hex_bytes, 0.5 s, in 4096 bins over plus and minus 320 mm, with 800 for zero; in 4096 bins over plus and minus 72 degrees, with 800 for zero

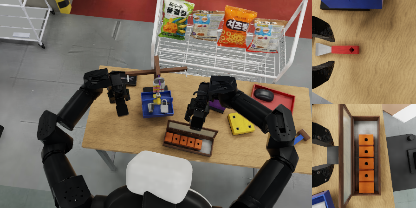R 196 1227 436, -3 99 -10, -97 -1 24, 35. L -156 1264 557, -3 99 14, -98 0 -22, 47. Camera 1328, 1 92 39, 100 -2 0

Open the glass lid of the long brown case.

7EF8028098008257F9AEA8008008008008008007D9
